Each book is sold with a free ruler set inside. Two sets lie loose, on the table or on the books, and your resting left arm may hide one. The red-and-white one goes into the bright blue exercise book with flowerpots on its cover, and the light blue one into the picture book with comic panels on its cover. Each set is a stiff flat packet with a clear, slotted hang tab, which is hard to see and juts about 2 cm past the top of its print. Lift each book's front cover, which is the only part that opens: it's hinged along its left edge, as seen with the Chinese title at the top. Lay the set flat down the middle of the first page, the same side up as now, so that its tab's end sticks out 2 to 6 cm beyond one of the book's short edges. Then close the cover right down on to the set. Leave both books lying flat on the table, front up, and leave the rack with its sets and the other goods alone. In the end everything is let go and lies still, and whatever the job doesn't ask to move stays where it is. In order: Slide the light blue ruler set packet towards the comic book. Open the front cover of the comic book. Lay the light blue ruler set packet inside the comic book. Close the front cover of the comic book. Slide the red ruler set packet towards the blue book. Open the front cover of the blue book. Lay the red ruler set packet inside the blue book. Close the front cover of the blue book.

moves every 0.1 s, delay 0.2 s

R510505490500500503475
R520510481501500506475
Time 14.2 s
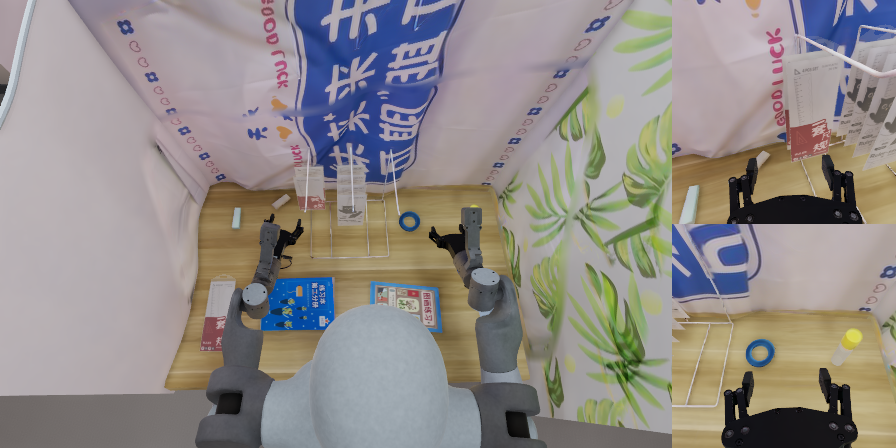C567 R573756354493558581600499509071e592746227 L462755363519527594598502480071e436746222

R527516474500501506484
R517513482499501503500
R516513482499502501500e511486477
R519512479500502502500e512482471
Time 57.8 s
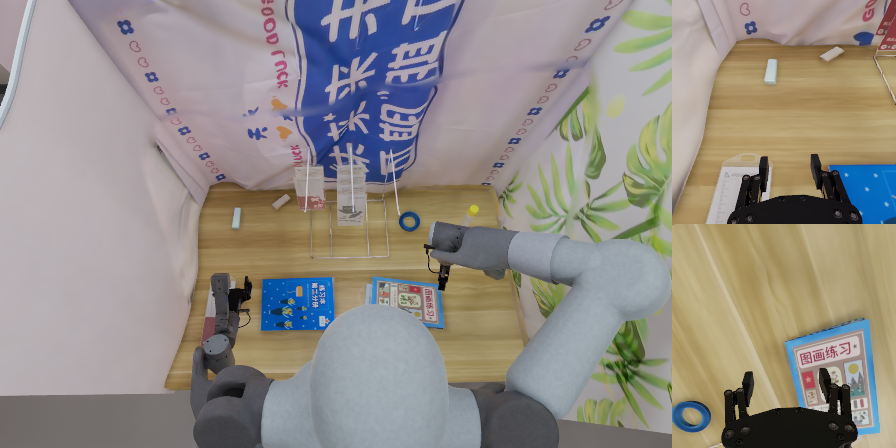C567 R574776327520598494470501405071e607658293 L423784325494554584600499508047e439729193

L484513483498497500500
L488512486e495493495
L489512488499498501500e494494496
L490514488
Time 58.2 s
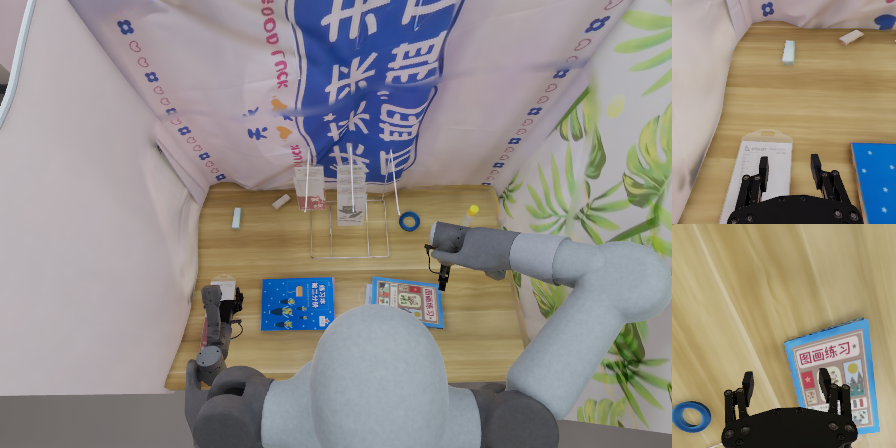C567 R574776326520598494469500405071e608659293 L416789318491556583599499512047e439726191

L493511491
Re503506499 L494509492
Re504506499 L494506494499499500500
R499501499 L495505495
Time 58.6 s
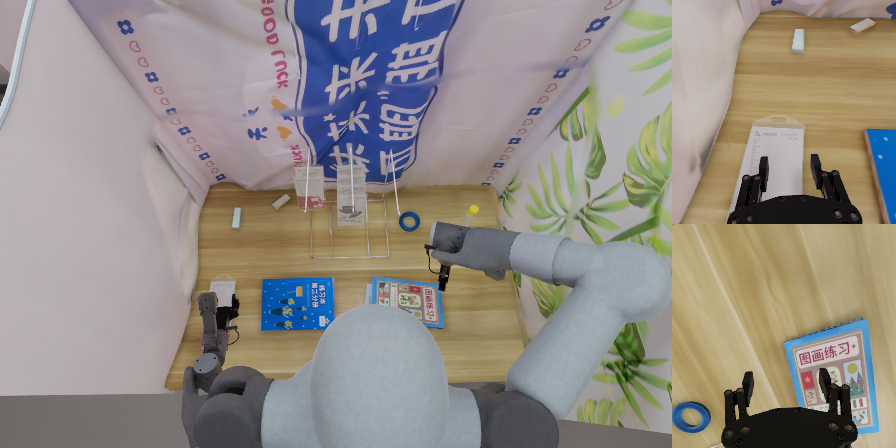C567 R574775326520598494469500405071e608659293 L413794314489556582599500513047e438725190

L495505495
L495506494
L495506494499499500500
L497504496
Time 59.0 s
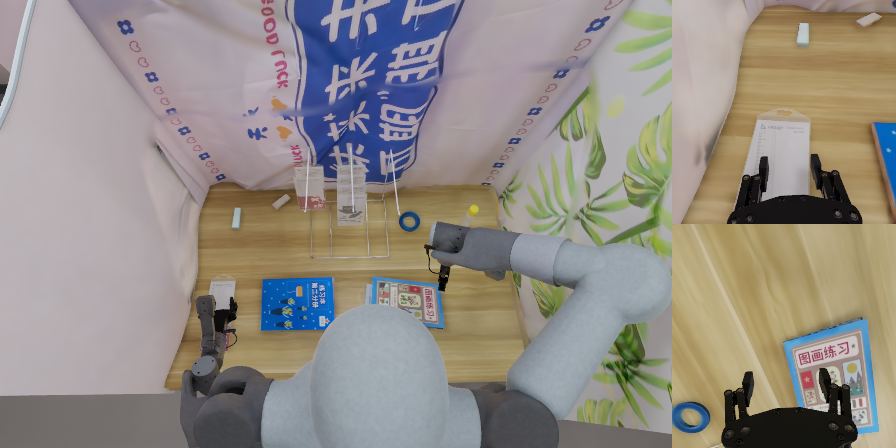C567 R574776326520598494469500405071e609660292 L411796313488557581599500514047e438724190

L498502498
L498501498
L499501499
hold
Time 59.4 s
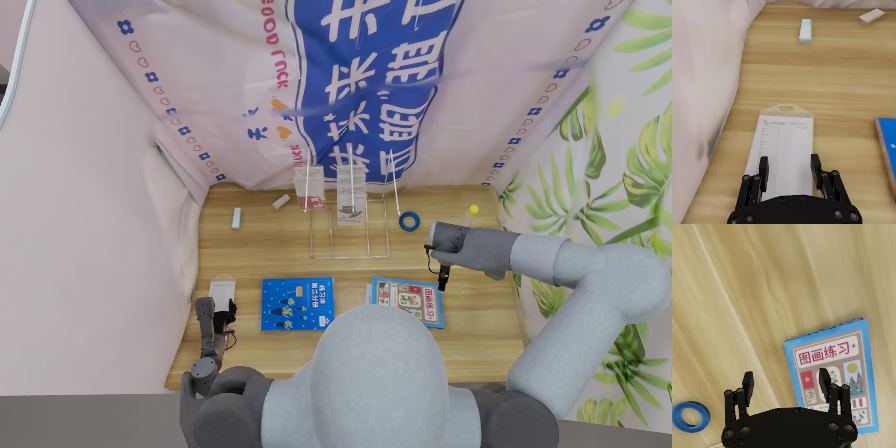C567 R574776326520598494469500405071e609661292 L410797312488557581599500514047e438724189

hold
L497502499
L495503499
L495503500
L497504502
L499503502
L501502502
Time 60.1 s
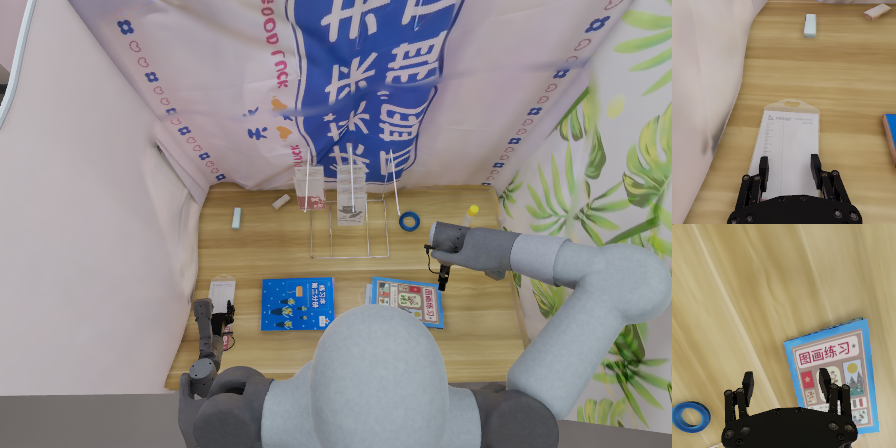C567 R574776326520598494469500405071e609661292 L409798311488558581599500515047e438724190

L502502502
L501502502
L501502502
L502502502
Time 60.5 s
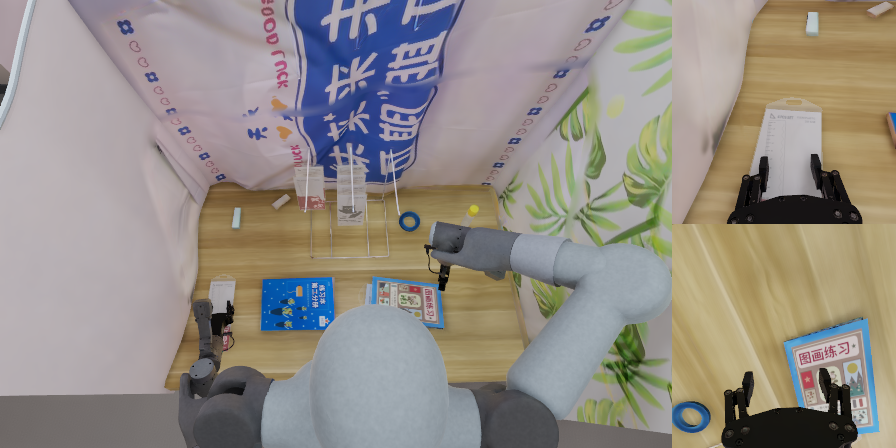C567 R574776326520598494469500405071e609661292 L408800311487558581599500515047e438725190

L502502502
L502503501
L500500500
hold
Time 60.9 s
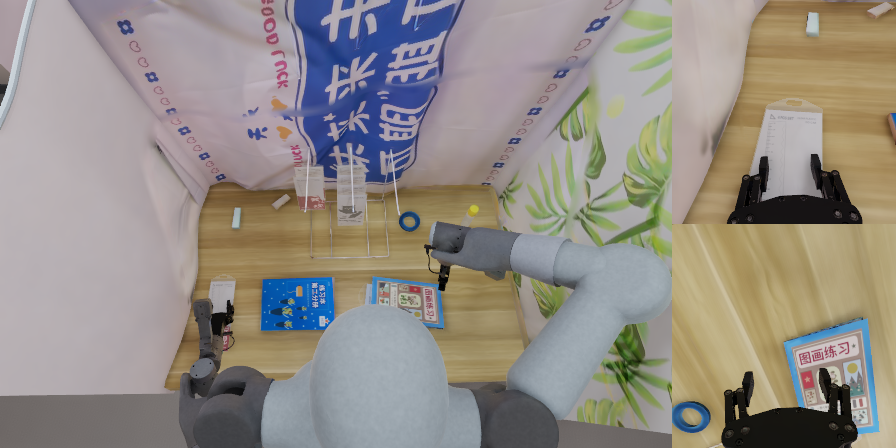C567 R574776326520598494469500405071e609661292 L408800311487557581599500515047e437725191

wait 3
L500502500
L500503500
L505503508
L510502515
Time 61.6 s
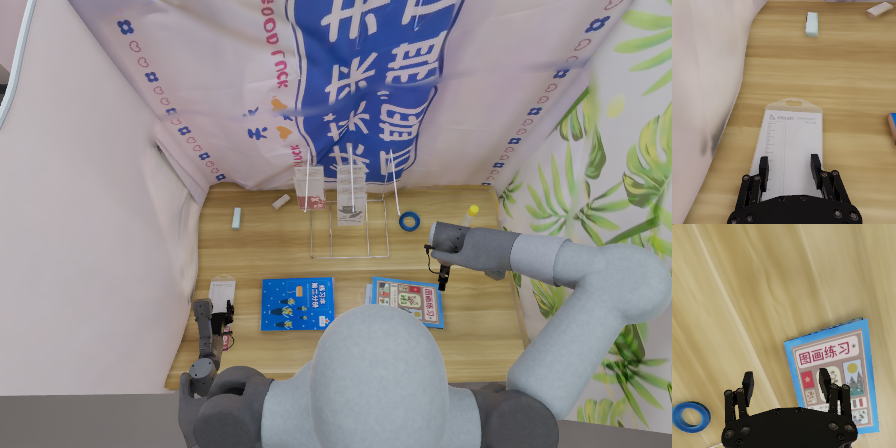C567 R574776326520598494469500405071e609661292 L408800311488557581599500515047e437726191

L514502518500502500500
L515502518
L514502518500502499500
L514502519
